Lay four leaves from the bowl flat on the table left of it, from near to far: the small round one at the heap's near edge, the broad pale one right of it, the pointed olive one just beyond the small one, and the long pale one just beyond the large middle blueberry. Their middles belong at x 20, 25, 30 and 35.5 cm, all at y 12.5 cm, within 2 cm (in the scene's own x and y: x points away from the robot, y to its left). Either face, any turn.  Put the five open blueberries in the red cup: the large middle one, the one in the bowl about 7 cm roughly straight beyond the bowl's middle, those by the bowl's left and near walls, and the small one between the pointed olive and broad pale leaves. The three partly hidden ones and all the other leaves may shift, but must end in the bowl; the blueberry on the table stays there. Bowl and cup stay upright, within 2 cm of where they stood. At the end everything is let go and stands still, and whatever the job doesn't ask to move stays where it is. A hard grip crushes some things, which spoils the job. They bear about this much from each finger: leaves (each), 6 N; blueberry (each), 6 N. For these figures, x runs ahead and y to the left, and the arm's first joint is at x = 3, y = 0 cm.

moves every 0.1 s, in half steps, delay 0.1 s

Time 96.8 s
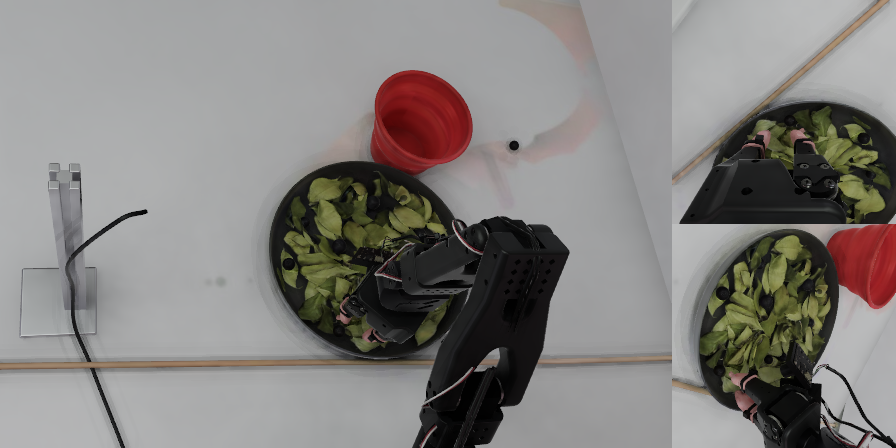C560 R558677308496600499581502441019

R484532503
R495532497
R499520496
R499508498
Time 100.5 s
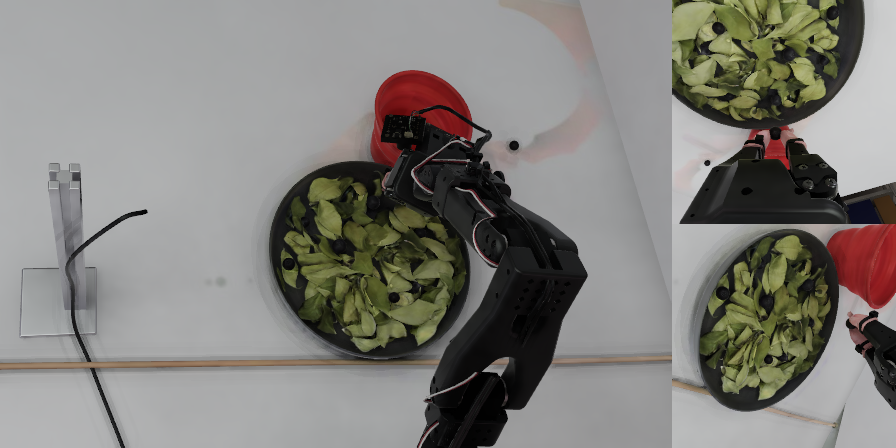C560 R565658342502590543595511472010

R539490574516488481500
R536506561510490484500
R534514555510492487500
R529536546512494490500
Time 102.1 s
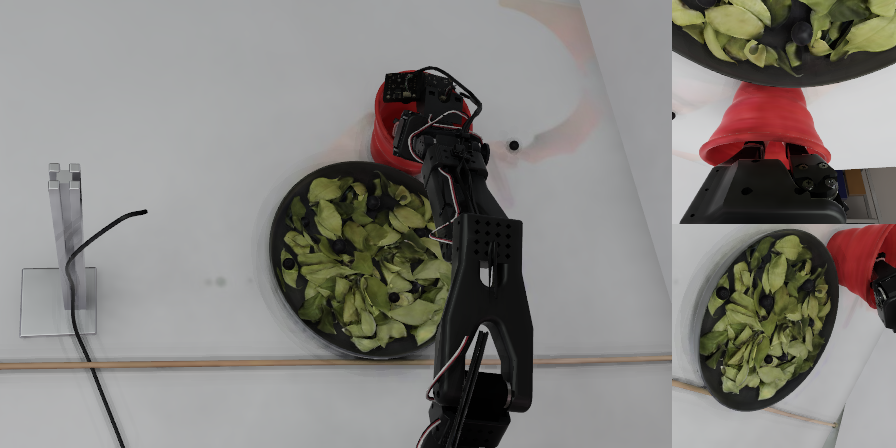C560 R572669364507579561599500487010

hold
hold
R501506502502512509500
R501512502503524519500
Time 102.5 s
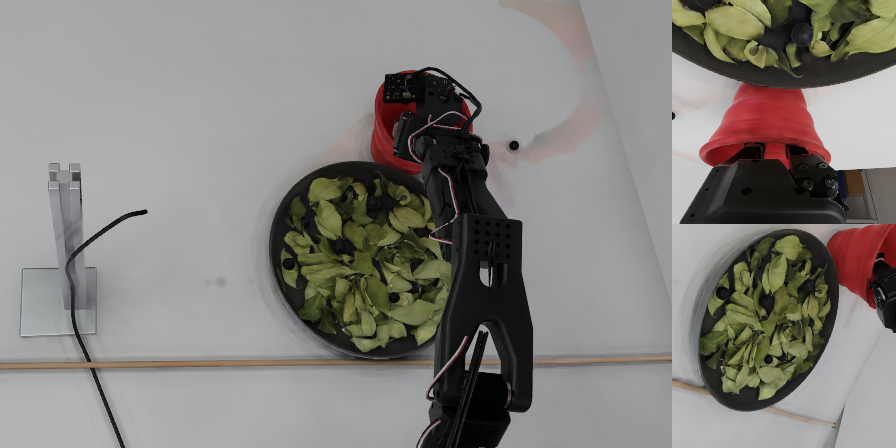C560 R572670365507579561599501487010

R500510500500518513500
R499504498498506504500
R500502497498502501510
R502504496496502501510
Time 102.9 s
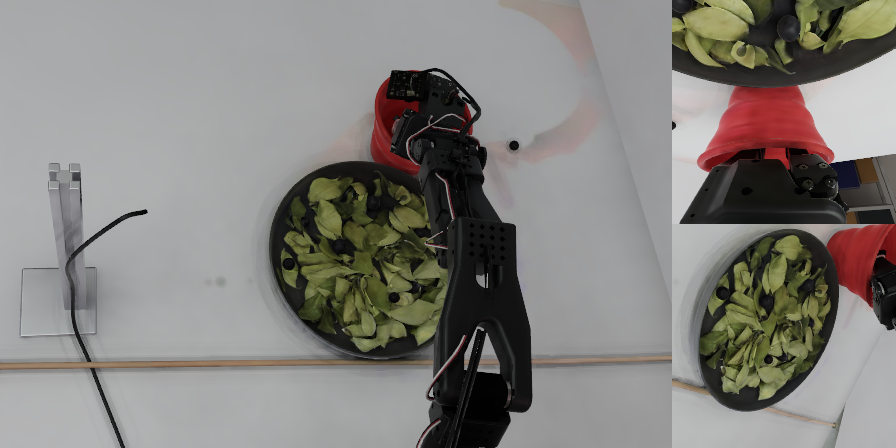C560 R572670366507577563598508479011

R500502497498502501507
hold
hold
hold
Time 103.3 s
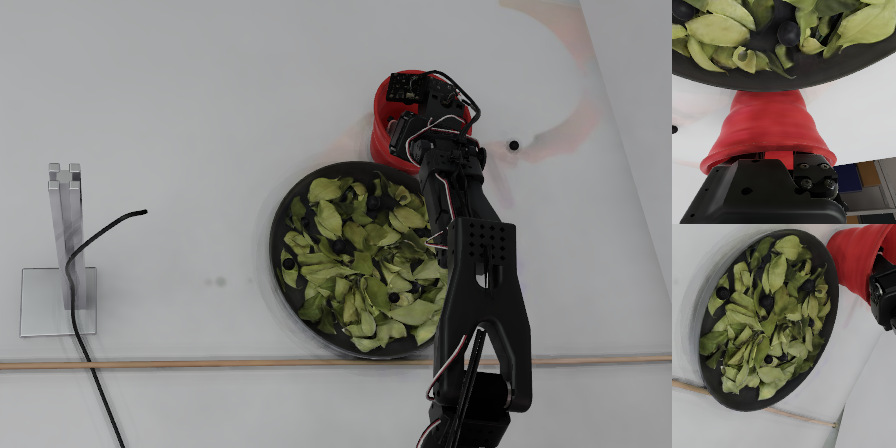C560 R572671365507578562597508479018

R500502497
hold
hold
hold
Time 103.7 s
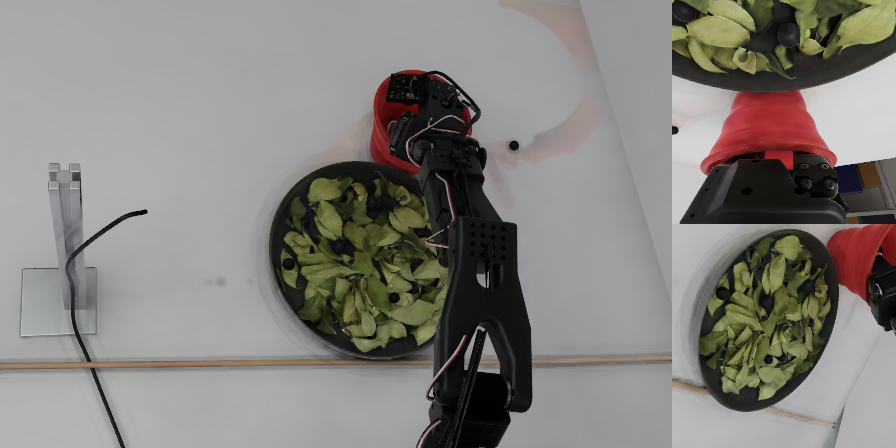C560 R572671365507578562597508478018

hold
hold
R505476493494502500500
R510452487490504498500
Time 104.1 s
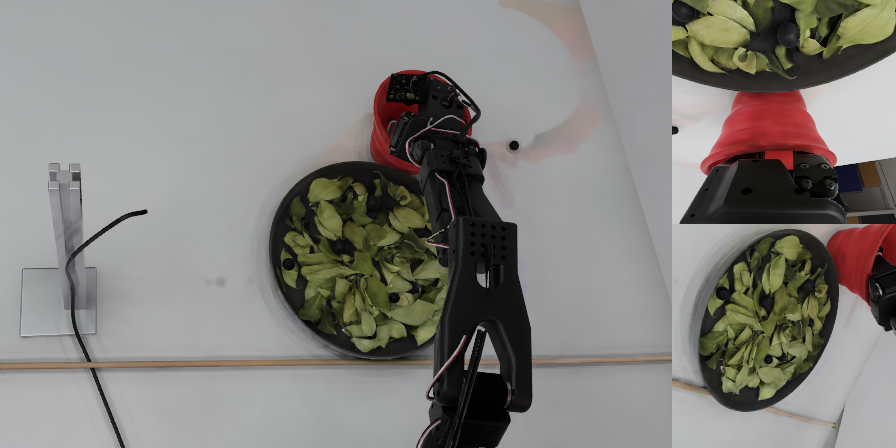C560 R572671365507578562597508478018

R493428477490510506500
R481416469488514513500
R457442450482526528500
R441470440484540540500
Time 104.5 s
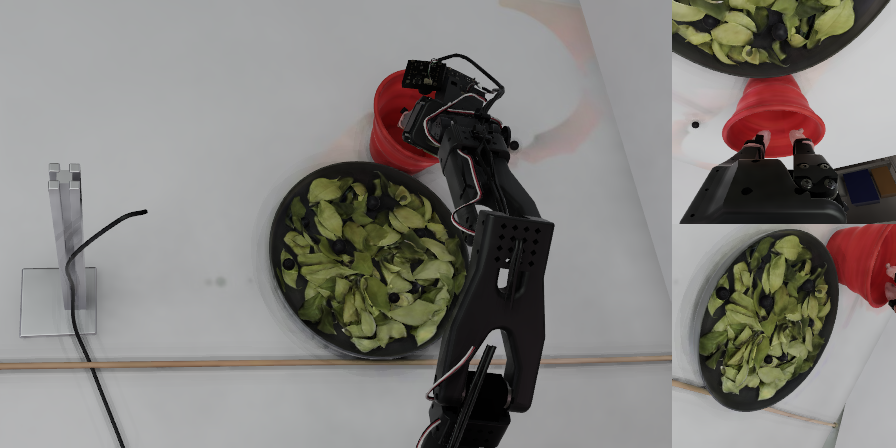C560 R571659359508585553593512466018

R424506423473550549500
R416520419467560551500
R419542416458566546500
R424554420454566539500
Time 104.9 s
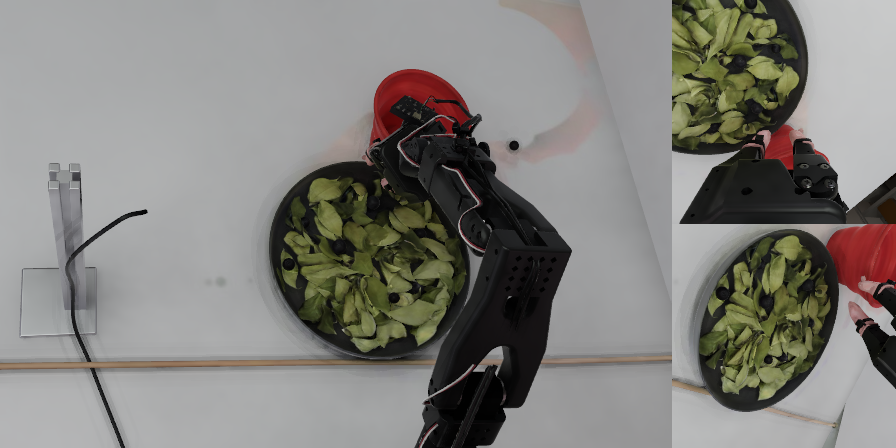C560 R558661343496594534561529426019

R429562422451564528500
R431564422449562520500
R449564446465540511500
R468564472483518504500
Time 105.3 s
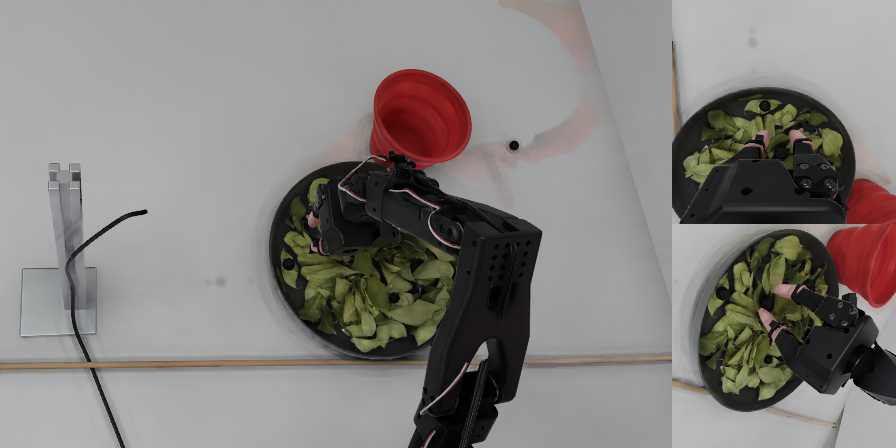C560 R546673328487599507513509401019

R485536494496506501500
R490512501
R492498506
R493498504
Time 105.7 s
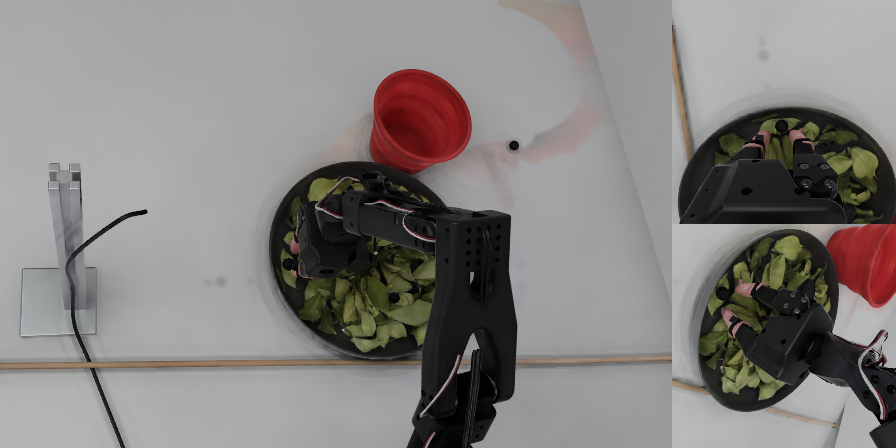C560 R544679326487599502507503400019

R493498504
R495498504
R495498504
hold
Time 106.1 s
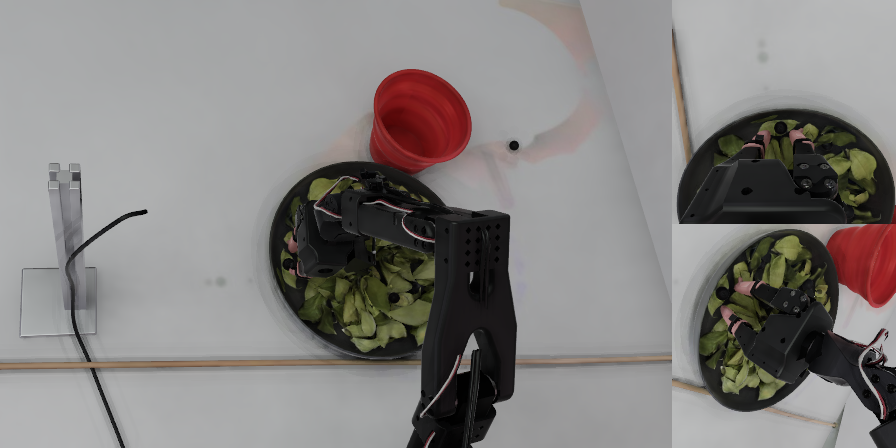C560 R543679326487599502507503400019

hold
hold
hold
R503516500500502500500
R507532502500504497500
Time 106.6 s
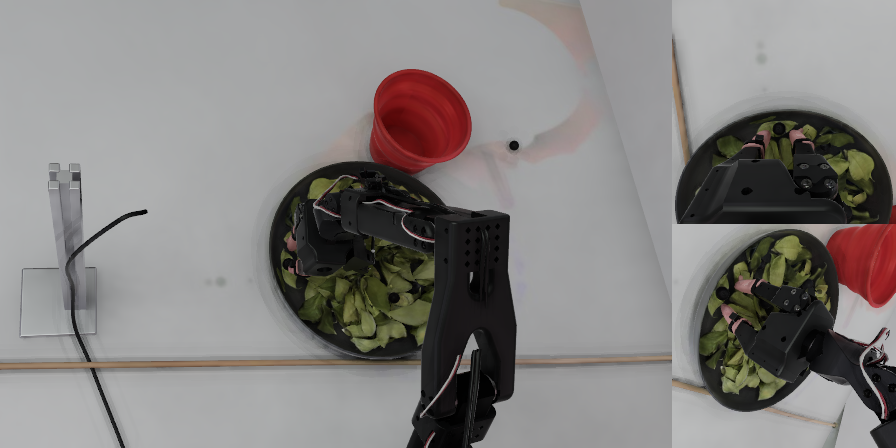C560 R543679326486599503507504400019

R507526502
R505510503
R506502500500502500495
R506502500500502500495
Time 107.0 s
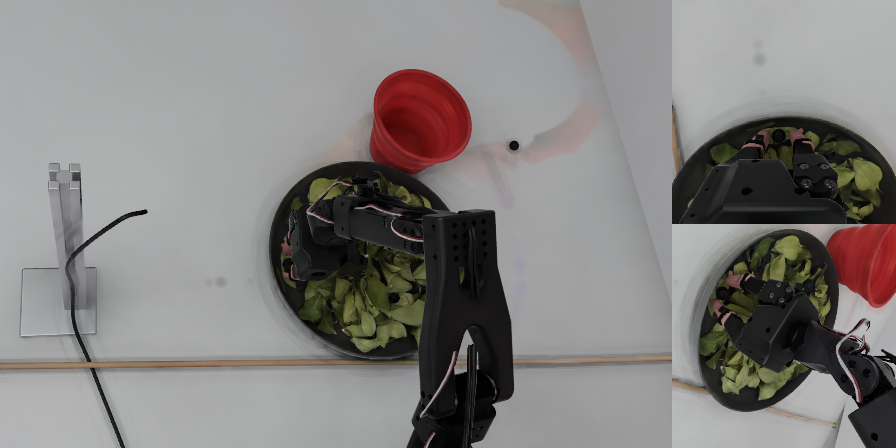C560 R542683326486599503507504400018

R506502500500502500495
R506502498499502498495
R504502499499502498495
hold
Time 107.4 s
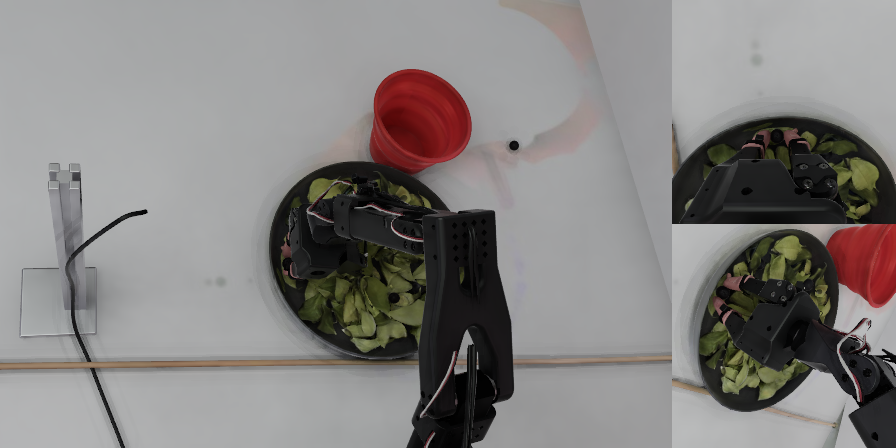C560 R542683327486599504507505400012

hold
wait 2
R496484495498498501500
R494468492496496501500
R496454495
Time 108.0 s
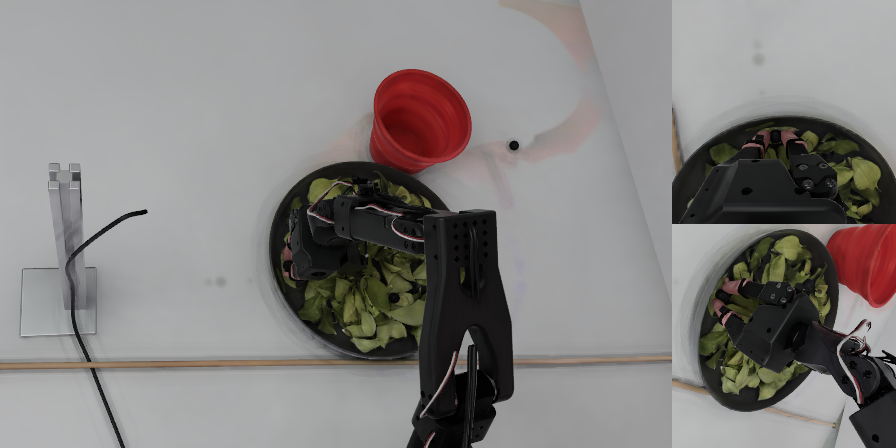C560 R543682326486599503507504400010

R497446503
R498464501
R496484501
R496496495
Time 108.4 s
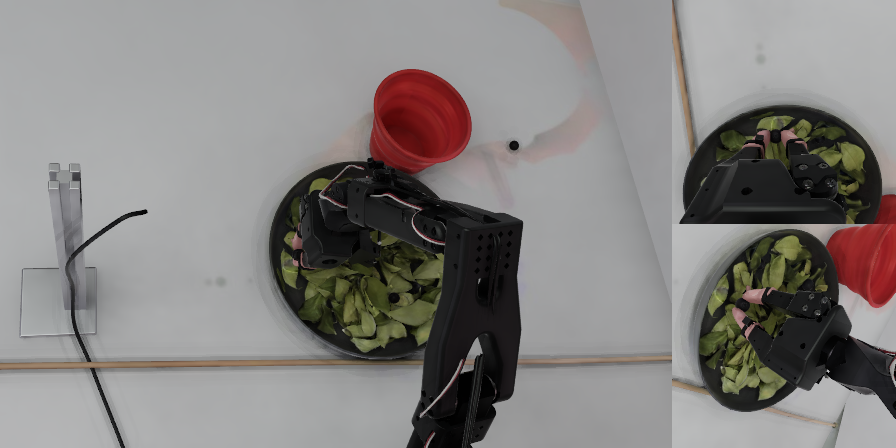C560 R543675327486599503507504400010

R496496498
R496496498
R497496500
R497496500
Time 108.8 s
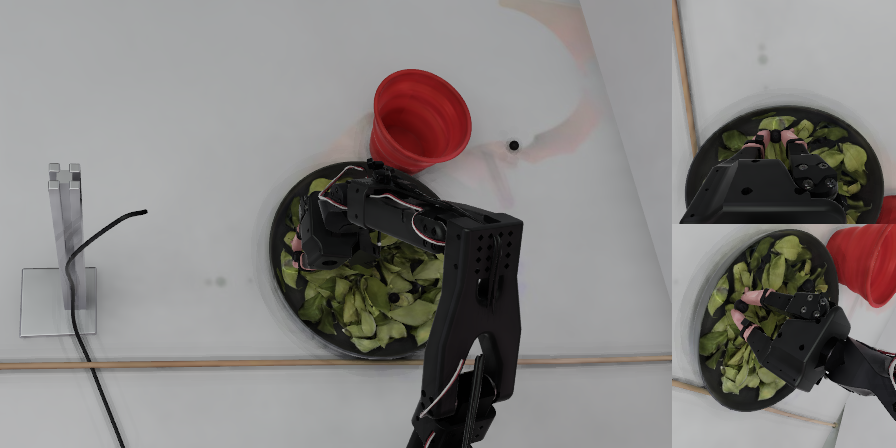C560 R543675326486599502507503400010

hold
hold
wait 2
R518486521516480497500
R538472542529462494500
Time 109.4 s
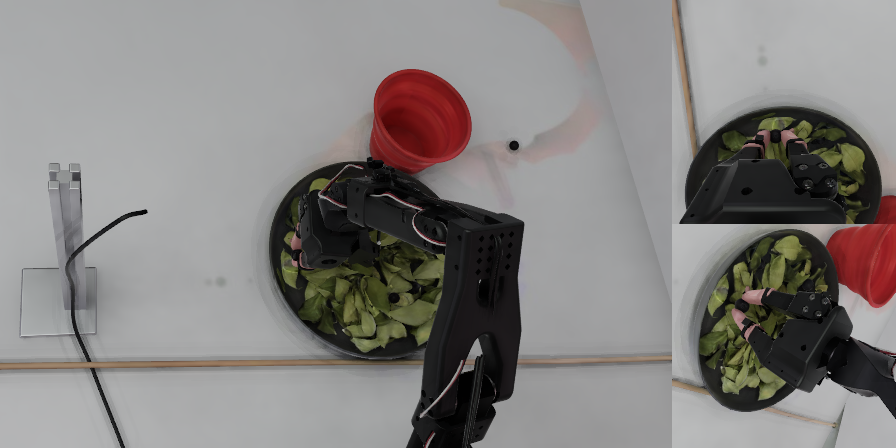C560 R543674326486599503511504401010

R557454562541446486500
R568444574547440478500
R570442577548440473500
R567440577547438466500
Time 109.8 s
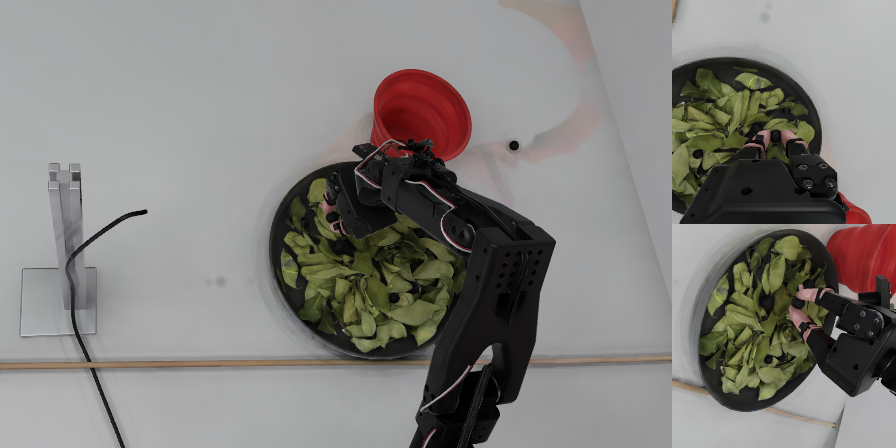C560 R549666334489598518547521415010

R573452580542440460500
R577464582538442455500
R577482579531450453500
R576498572524458454500
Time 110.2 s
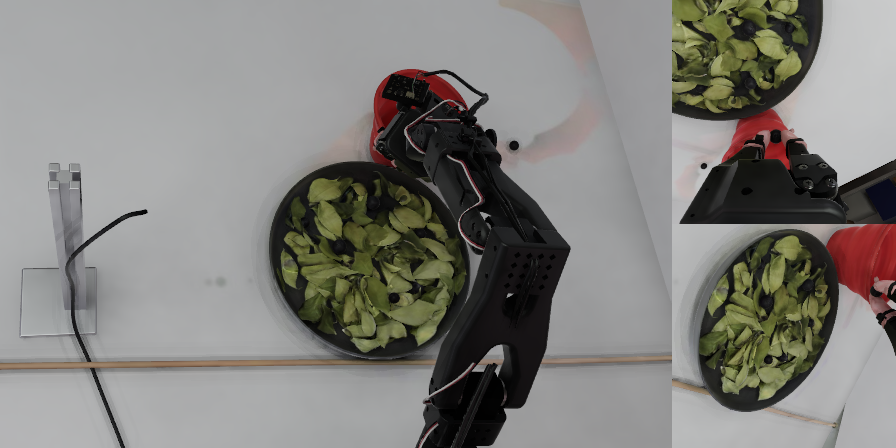C560 R563657351500590544589520460010

R563522562523470462500
R552544553522480471500
R534562534517490483500
R524566522515498493500
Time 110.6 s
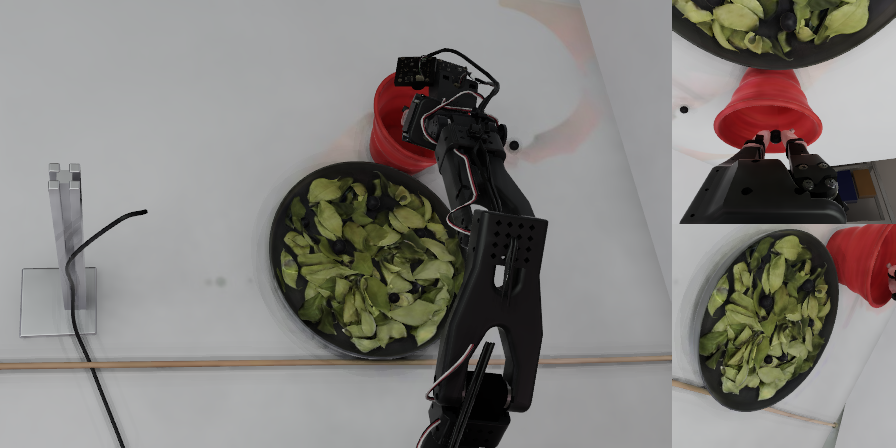C560 R572662363508581558598504482010

R518550509507500496500
R515532503
R514510504
R514502504
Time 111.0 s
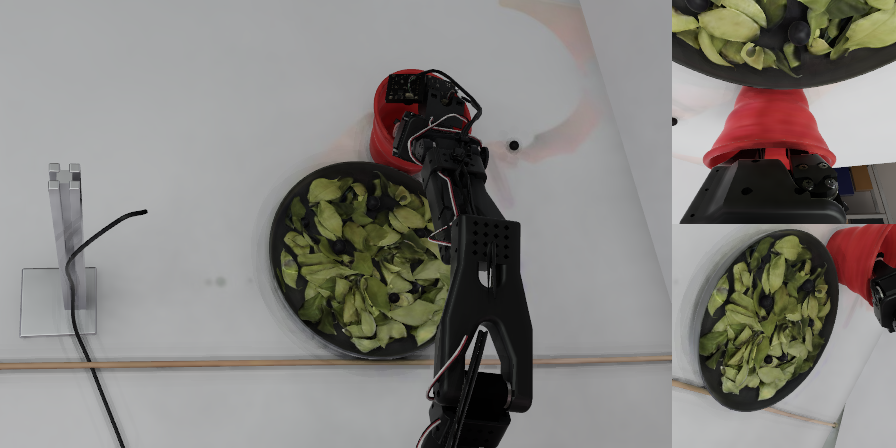C560 R573670365508578562599503483010

R514500501503502497508
R513500500500502497508
R513500500500502497506
R513498502
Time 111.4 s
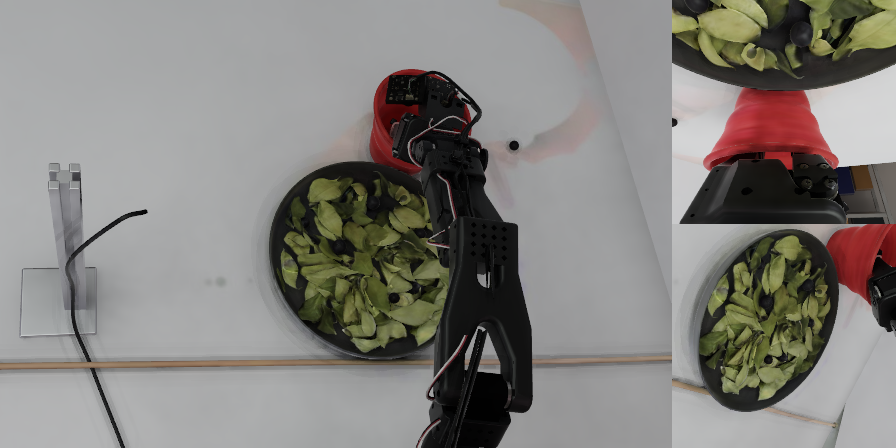C560 R573671365508578562599503483017

R510498502
R507500499
hold
hold
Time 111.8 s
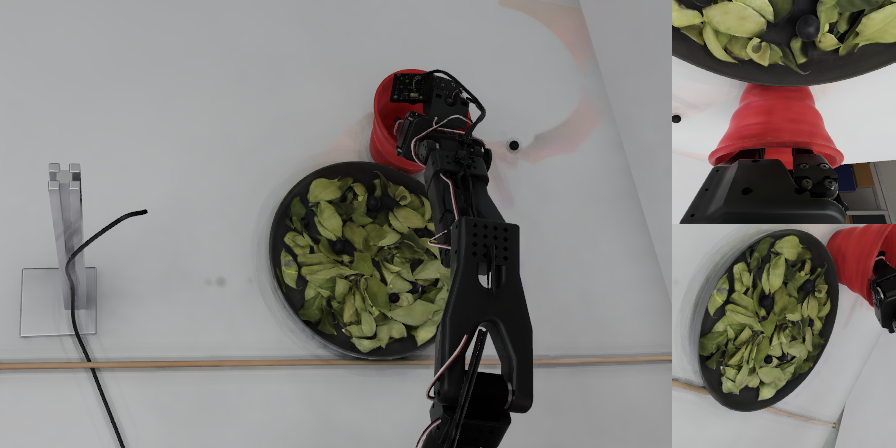C560 R574670365509577563598503483017

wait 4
R497478497
R496454493496500501500
R488430479491512511500
R480422467484524521500
R479448447480550535500
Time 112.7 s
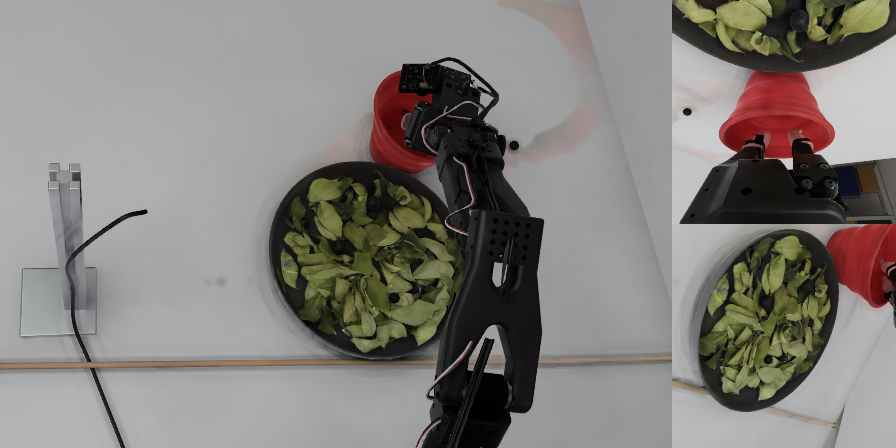C560 R574662362509582557597505477017

R481470440482568544500
R483494433481576545500
R484500438482578541500
R485508442480580538500
